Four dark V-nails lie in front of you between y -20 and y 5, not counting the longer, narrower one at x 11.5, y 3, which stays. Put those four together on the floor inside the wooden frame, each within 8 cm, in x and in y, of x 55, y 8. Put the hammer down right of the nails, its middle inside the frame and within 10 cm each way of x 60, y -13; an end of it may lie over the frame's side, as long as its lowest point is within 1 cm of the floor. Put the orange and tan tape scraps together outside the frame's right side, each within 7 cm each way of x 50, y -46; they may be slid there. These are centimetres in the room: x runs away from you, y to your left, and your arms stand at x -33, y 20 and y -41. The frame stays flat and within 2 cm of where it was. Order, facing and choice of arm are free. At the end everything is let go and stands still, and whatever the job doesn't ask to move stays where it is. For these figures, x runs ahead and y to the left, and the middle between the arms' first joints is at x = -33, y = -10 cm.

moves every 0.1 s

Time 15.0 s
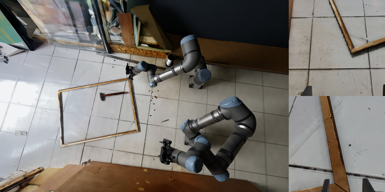C578 R461817375448585500501500600045 L527732208454589506514500599087

R608501549500505503500
R602502543500505503500
R593502536500504503500
R581502529500503502500
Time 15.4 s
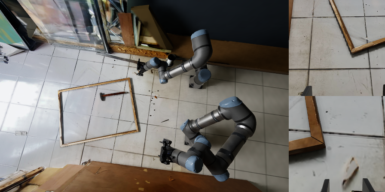C578 R486817386446584502505500600045 L527732208454589506514500599087

R566502523500503502500
R548502516
R531502510
R518502506
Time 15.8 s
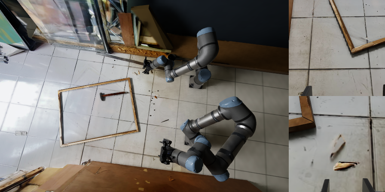C578 R498817390445583503507500600045 L527732208454589506514500599087

R510502503
R505501501
R502501500
hold
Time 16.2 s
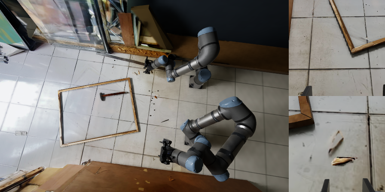C578 R501818391445583504507500600045 L527732208454589506514500599087

hold
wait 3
R492509501
R478531503500498500500
R466553506
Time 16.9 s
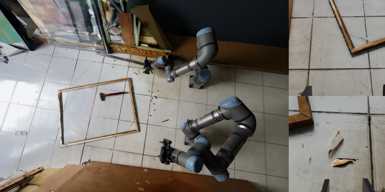C578 R498820391445583504507500600045 L527732208454589506514500599087

R464560507500497500500
R472549506
R482534504
R491519502
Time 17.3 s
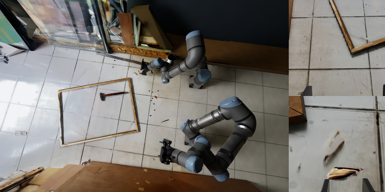C578 R491832392445583503505500600045 L527732208454589506514500599087

R496509501
R498504501
R499502501
hold
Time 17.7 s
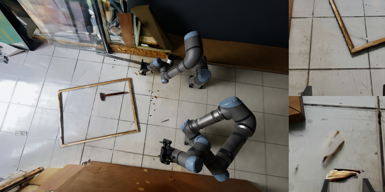C578 R490834392445583502505500600045 L527732208454589506514500599087

hold
hold
hold
hold
R501500499500500500477
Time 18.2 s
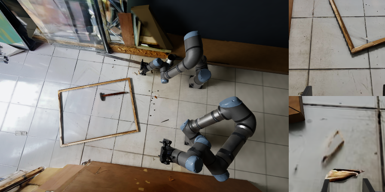C578 R490834392445583502504500600045 L527732208454589506514500599087

R501501499500500500477
R501502499500500500477
R500503500
R500504500500500500493
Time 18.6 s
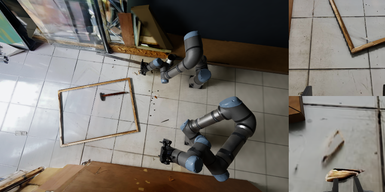C578 R490834392445583502504500600022 L527732208454589506514500599087

R500505500
R500504500
R500504500
R500503500
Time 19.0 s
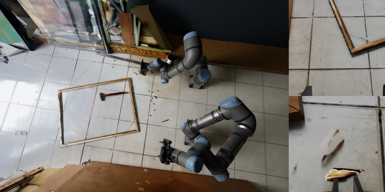C578 R490835392445583502504500600022 L527732208454589506514500599087

R500503500
R500503500
R500502500
R501502500
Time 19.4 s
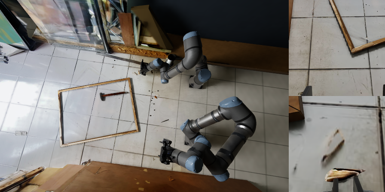C578 R490835392444583502504500600022 L527732208454589506514500599087

R501502500
R501502500
R501502500
R501502500
R501502500
R501502500
R501502500
R501502500
R501502500
R501502500
R501502500
R501500500
R501498500
R500498500
R499499500
R497499500
R495499500
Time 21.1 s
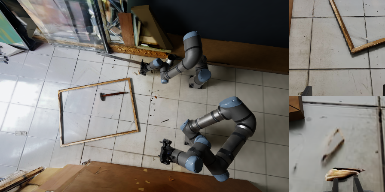C578 R490835392445583502504500600022 L527732208454589506514500599087

R493499500
R492499500
R490499500
R489499501
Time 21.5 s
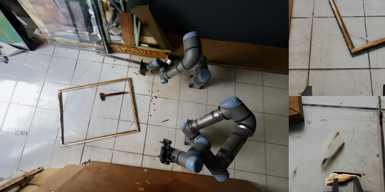C578 R489835392445583502504500600022 L527732208454589506514500599087

R487499501500502501500
R486499501500504501500
R484499501500508501500
R483499501501511502500
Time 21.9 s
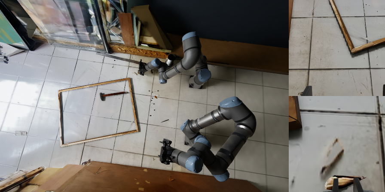C578 R485835393445583504507500600022 L527732208454589506514500599087

R482499502501514502500
R482499502501515502500
R482499503500515502500
R482499503500515502500
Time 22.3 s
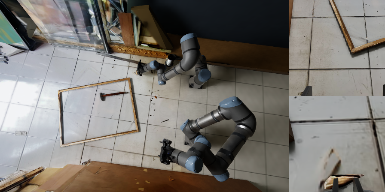C578 R481835393444582511519500598022 L527732208454589506514500599087

R482499504500511502500
R481499504500508502500
R480499505501505502500
R479500506
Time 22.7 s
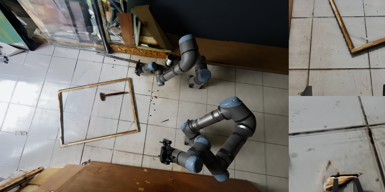C578 R477835394444581515527500596022 L527732208454589506514500599087

R478500506
R477500507
R476499507
R475499507
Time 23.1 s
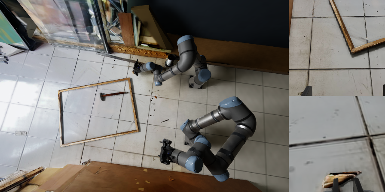C578 R472835395444581516528500596022 L527732208454589506514500599087

R475499507
R475499507
R475499507
R475499507
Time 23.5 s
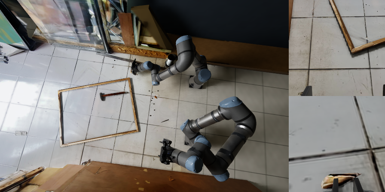C578 R467835397444581517528500596022 L527732208454589506514500599087

R481499506
R481499506
R480499506
R479499506
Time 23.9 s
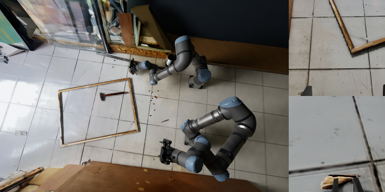C578 R462835399444581517528500596022 L527732208454589506514500599087

R477500506
R476500506
R475500507
R475499507
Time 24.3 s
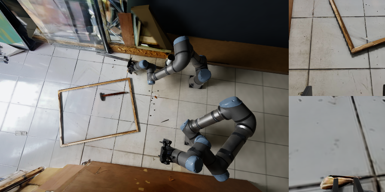C578 R456835400444581517528500596022 L527732208454589506514500599087

R475499507
R481499506
R481500506
R481500506
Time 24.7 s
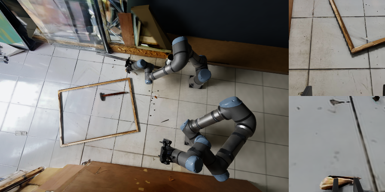C578 R451835402444581517528500596022 L527732208454589506514500599087

R479500506
R477500506
R477500506
R477500506
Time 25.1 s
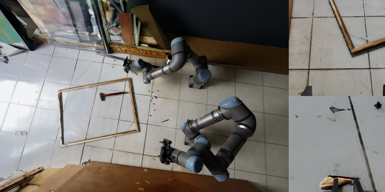C578 R445835403444581517528500596022 L527732208454589506514500599087

R481500505
R491496503
R501493500
R510490498
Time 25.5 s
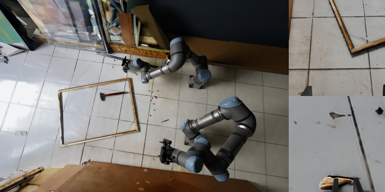C578 R443835404444581517528500596022 L527732208454589506514500599087

R515487496
R518485495
R518484494
R519484494
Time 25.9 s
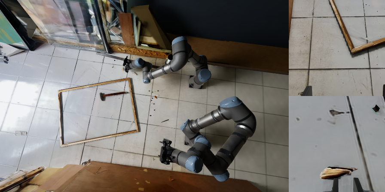C578 R447832403444581516528500596022 L527732208454589506514500599087

R516486495
R511489496
R506492497
R503495498
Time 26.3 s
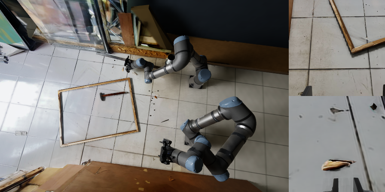C578 R450830402444581516528500596022 L527732208454589506514500599087

R501496499
R500497500
hold
hold
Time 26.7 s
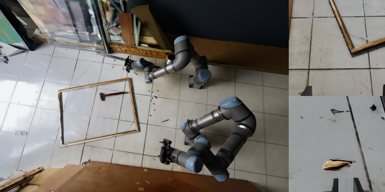C578 R450829402444581517528500596022 L527732208454589506514500599087

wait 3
R500497500
R502485498499499499500
R507467495
R514445491499498498500
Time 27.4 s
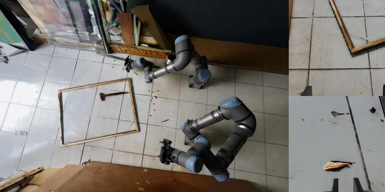C578 R451825401444581516527500596022 L527732208454589506514500599087

R523422487499498498500
R534403483499497497500
R547387481499497496500
R541410485499498497500
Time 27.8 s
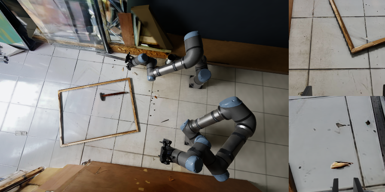C578 R457804398445582514525500597022 L527732208454589506514500599087

R553403484499498496500
R568397484499497496500
R557418487499498496500
R574410486499497496500
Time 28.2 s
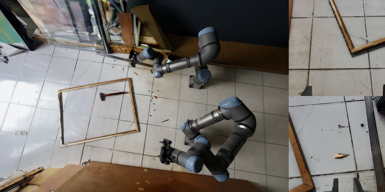C578 R469783395447584513524500597022 L527732208454589506514500599087

R589407487499497496500
R575427490499497497500
R591423490499497496500
R604425492499497496500
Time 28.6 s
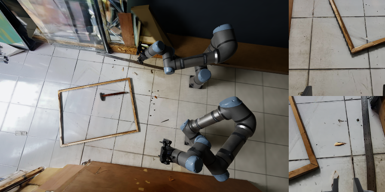C578 R487762392449585511522500598022 L527732208454589506514500599087

R586442494500498496500
R599443495499498496500
R607448497499498496500
R618452499499497496500
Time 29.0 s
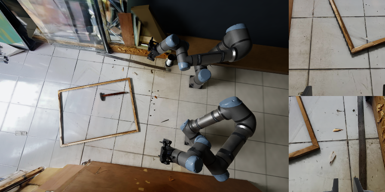C578 R510746391451587510520500598022 L527732208454589506514500599087

R595464499499498496500
R594471501500498496500
R589479501500498496500
R585484502500498497500
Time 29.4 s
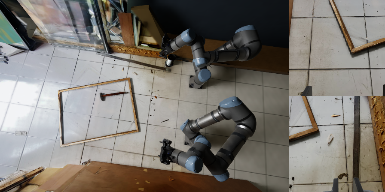C578 R537736391454588509518500598022 L527732208454589506514500599087

R576488503500498497500
R559493503
R539497502
R523499501
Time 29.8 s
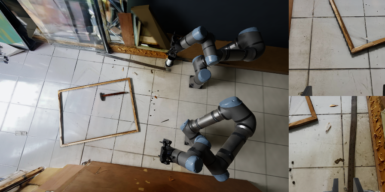C578 R552734392455589508517499599022 L527732208454589506514500599087

R512501500
R506501500
R503502499
R502502499
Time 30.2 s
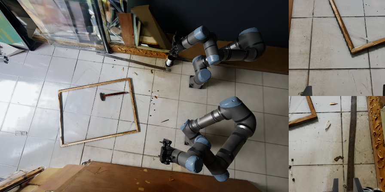C578 R554733392456589508516499599022 L527732208454589506514500599087

hold
hold
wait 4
L499501502500501500500
L495506507499505498500
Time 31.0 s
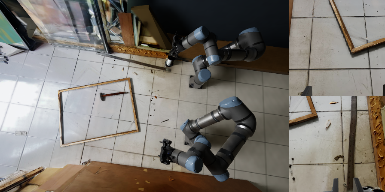C578 R554734392456589508516499599022 L527732209454589506515500599087

L490512516498511496500
L483521528497519494500
L477530542495526492500
L472539557494533490500
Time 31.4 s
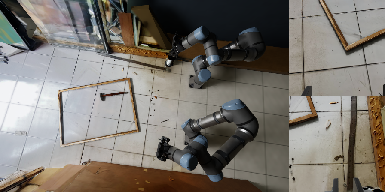C578 R554734392456589508516499599022 L525736213458590510525501597087

L470548572492539488500
L471557587490545487500
L476565601488549487500
L483572613487552487500
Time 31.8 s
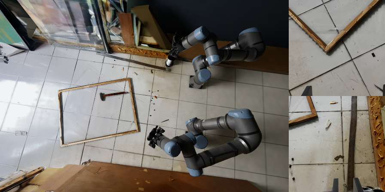C578 R554734392456589508516499599022 L517748230472595515555503583087

L490557590490540490500
L499560595489541491500
L507562599488541491500
L516567607487544491500
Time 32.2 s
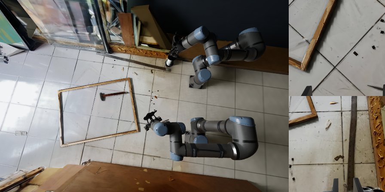C578 R554734392456589508516499599022 L516765257488598513584503554087

L515554585490535493500
L522555585490535494500
L527553580490533495500
L530552577490532496500
